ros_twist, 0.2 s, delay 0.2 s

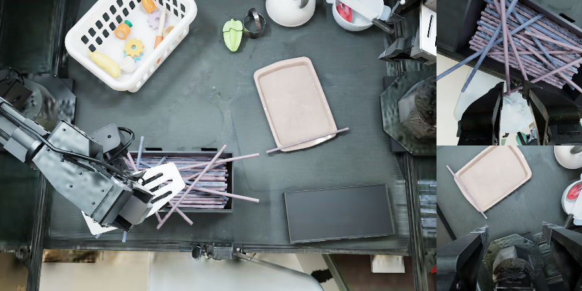R 54 -279 278, 10 34 -94, 96 -27 0, 62. L -220 129 218, 8 2 -100, 48 -88 2, 21. Camera -250 -8 838, 21 3 -98, 1 -100 -3

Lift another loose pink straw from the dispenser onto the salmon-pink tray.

right_twist: {linear: {x: 0.000, y: 0.000, z: 0.000}, angular: {x: 0.00, y: 0.00, z: 0.00}}
right_gripper: {position: 0.062}
left_twist: {linear: {x: 0.000, y: -0.001, z: -0.004}, angular: {x: -0.01, y: 0.01, z: -0.01}}
left_gripper: {position: 0.021}
